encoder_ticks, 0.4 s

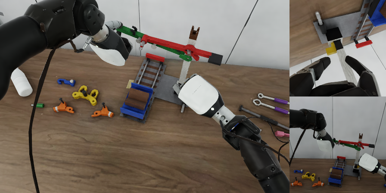R joints -33 -36 35 10 -84 -15 -16, 550 -132 114, 73 7 -68, 20 93 31, 28, tips -9 131 178, -6 180 173, -12 129 110, -34 125 105, -51 127 109. L joints -108 22 -131 43 119 -1 55, 650 86 260, 98 -13 -13, -11 17 -98, 12, tips 50 142 167, 47 175 162, 41 132 105, 62 128 97, 78 128 96. Camera 170 -50 759, 46 6 -88, 12 -99 -1
1669,1636,2445,2163,1095,1883,1865,28,-9,131,178,-6,180,173,-12,129,110,-34,125,105,-51,127,109,814,2293,552,2540,3404,2041,2678,12,50,142,167,47,175,162,41,132,105,62,128,97,78,128,96

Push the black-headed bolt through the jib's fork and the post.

1599,1614,2553,2231,1074,1864,1857,33,-9,131,178,-6,180,172,-12,129,110,-34,125,105,-51,127,109,814,2293,552,2540,3404,2041,2678,0,50,141,167,47,174,162,41,132,105,62,128,97,78,128,96
